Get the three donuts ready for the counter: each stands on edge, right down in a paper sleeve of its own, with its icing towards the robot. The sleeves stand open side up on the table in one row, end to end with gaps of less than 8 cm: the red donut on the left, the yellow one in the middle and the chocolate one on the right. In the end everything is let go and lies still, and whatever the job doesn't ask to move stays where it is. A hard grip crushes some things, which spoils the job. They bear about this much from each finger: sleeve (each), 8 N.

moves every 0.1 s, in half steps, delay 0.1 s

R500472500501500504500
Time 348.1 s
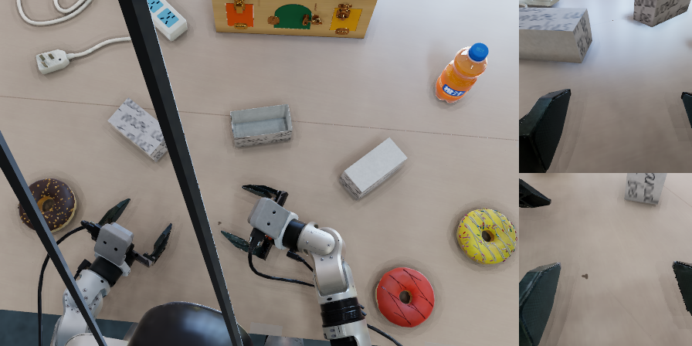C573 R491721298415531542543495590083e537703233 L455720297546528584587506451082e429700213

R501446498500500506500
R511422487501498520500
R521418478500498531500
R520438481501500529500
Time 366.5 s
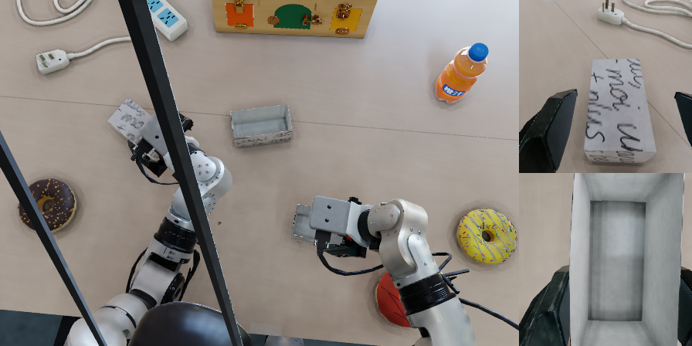C573 R531714286452587509520501598054e561671239 L451710333429536561564495577072e462702264

R498504499 L505490503e516496498
L505488505
L503486505
L507486504
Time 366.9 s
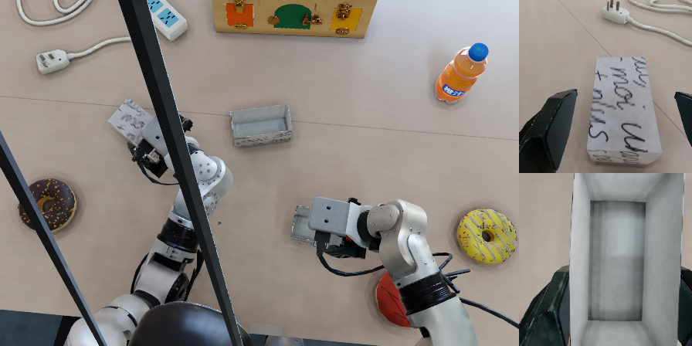C573 R530715286452587508520502598054e561670239 L450710333429536560563495578072e464702264

L505490503
L505494503
L505496503
L502498501
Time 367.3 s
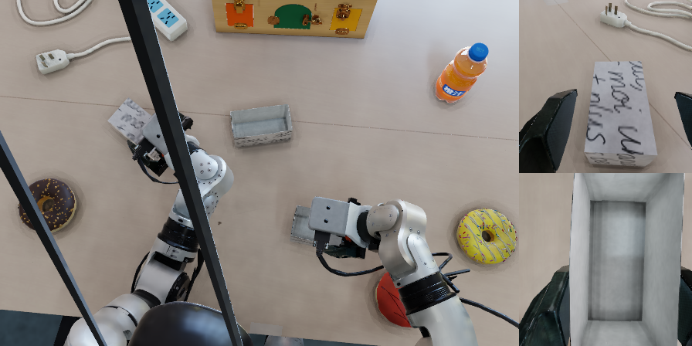C573 R530715286452587508520502598054e561670239 L451709333429535561563495577072e464701264

hold
hold
R504516499499498504500 L480508509494500493500
R506534499500496508500 L462516520491500488500
R503544497500496506500 L465516517482500478500
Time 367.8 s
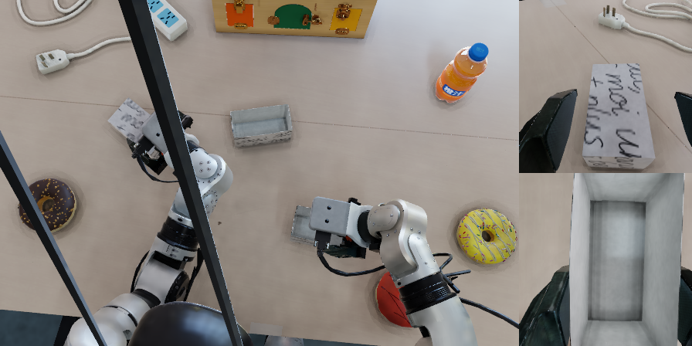C573 R531717286449586508519503598054e561672239 L449709335430537561564495577072e463701265

R502544500500496502500 L481510507479500472500
R502534500 L509508494478502470500
R502526500 L525506485479502472500e536484503
R501520498 L513534495485500481500e528494497
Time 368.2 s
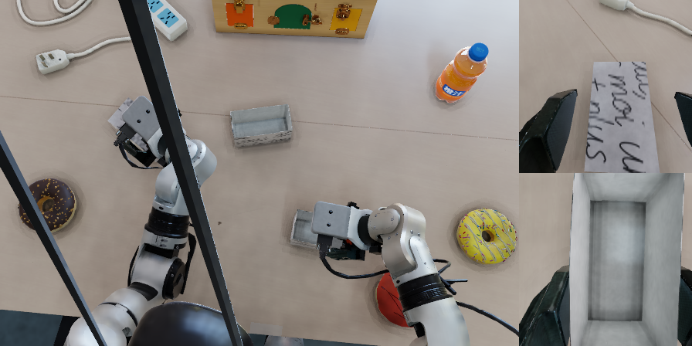C573 R531723286448585508518502598054e560675239 L449710335438555556564494577072e463699268

R500518498 L489558505492498492500
R499514496 L470560512
R499508496 L478552510
R499506496498498500521 L484538508
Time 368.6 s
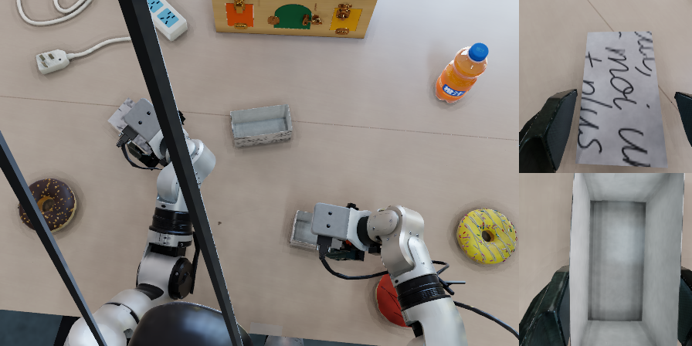C573 R531725286448585508518502598054e560676239 L448720336440559554564494577072e465699267

R499504496498498500521 L485532506
R500504498498500500512 L488518503
R499504496 L492510500
R505494497 L492504500500498502481
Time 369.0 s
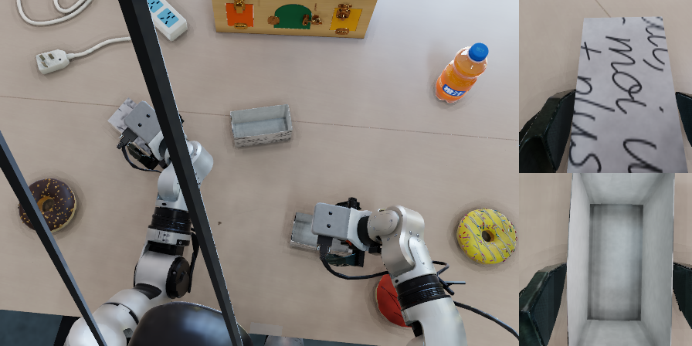C573 R531725286448585508518502598074e560675239 L447723337440559554564494577073e464699267

R511482495 L492502500500498502481
R519468495 L494502500500498500490
R520458499 L494500500
R520452499 L496500499
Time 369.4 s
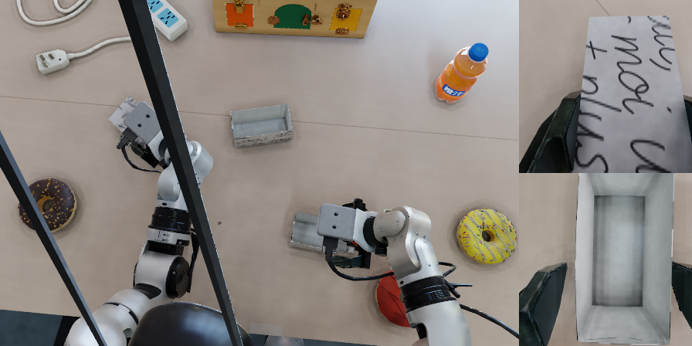C573 R534721285449586507518503598074e561673238 L447724337440559554563494577057e464699268

R522450499
R516454498507492502500
R508458498512486505500
R497468497514482505500 L500480500500502498500
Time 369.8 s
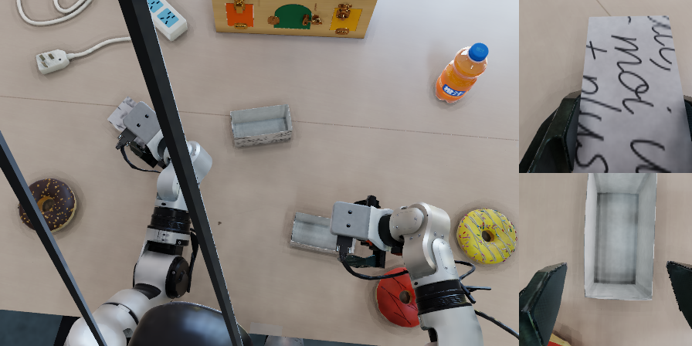C573 R538714284448585507514501599074e562670236 L446723337439559554563494578057e464699268

R489474497514482507500e504480493 L500458500500504498500
R480482495512480505500e505482495 L502450501502516491500
R476488494512480505500 L507452502502528485500
R473494492512482507500 L510466500505538478500
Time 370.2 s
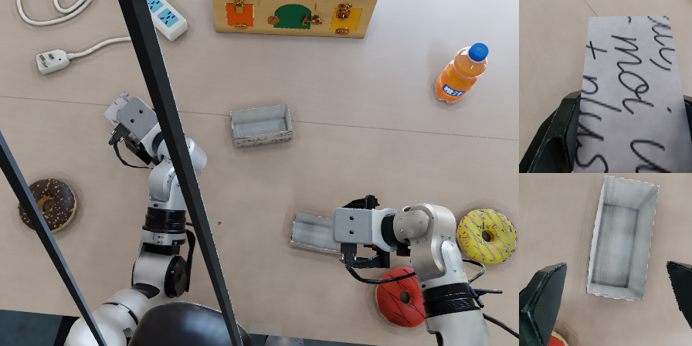C573 R535711284445583506502494600074e563667235 L446716337446561558568491573057e462700267

R476492496514482507500 L516480496504542476500
R477492498514482505500 L517490496504542474500e483512490
R475490500514482505500 L521494495504544474500e482508492
R475492500514482505500 L520502489504544474500
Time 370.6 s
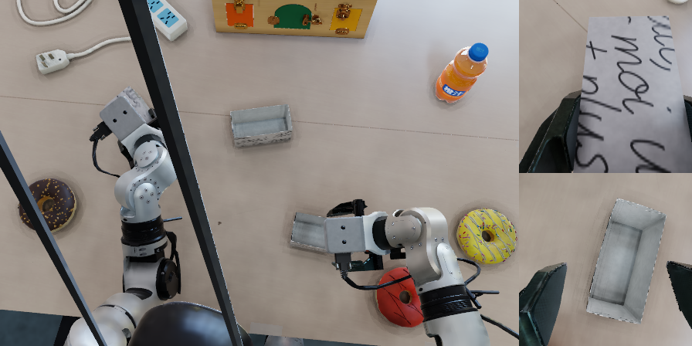C573 R531710283442581506491487599074e563668235 L448714336470565570581479555057e458702266

R475494500514482505500 L521504486504544474500
R476494502514482505500 L525502485503544472500
R476494502514480505500 L529504484503544472500
R476494502514480505500 L530506480503544472500
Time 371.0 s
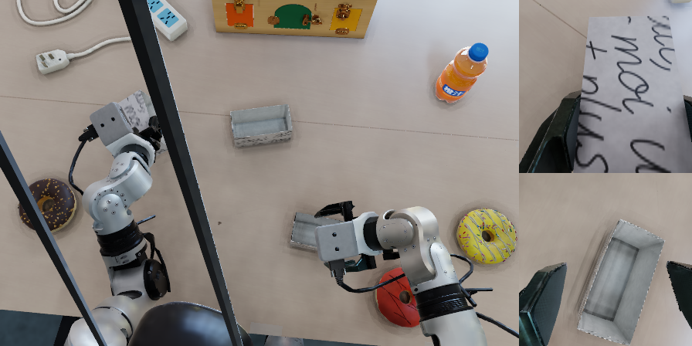C573 R527710282439579505480479596074e563669235 L450715334498566575588465533057e453703264

R478494501516482504500e500496506 L530506478503542472500
R474492502514482505500e498494507 L531504476503542472500
R469494500514482505500 L532506473503542472500e433502478
R463492501512482507500 L541504465503544472500e432504468
